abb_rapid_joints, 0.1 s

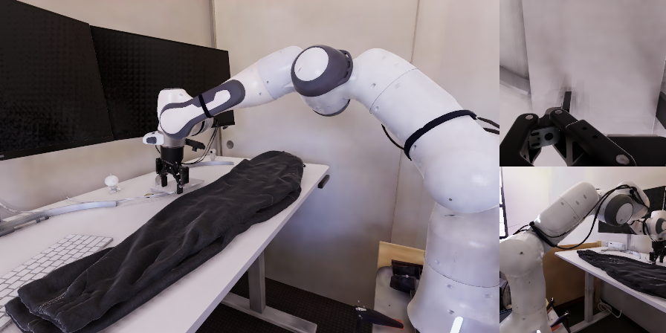R joints -23 48 29 -69 -25 122 -77, 795 -56 10, 16 -1 -99, -98 9 -16, 79. Camera 148 534 297, 47 -85 -25, -88 -47 -4
MoveAbsJ [-23.1,47.9,29.3,-68.6,-24.7,121.7,-76.7], vmax, fine, tool0;
g_MoveTo 79.4;

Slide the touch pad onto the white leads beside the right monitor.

MoveAbsJ [-24.7,43.5,29.4,-74.4,-24.7,124.7,-75.1], vmax, fine, tool0;
g_MoveTo 79.7;
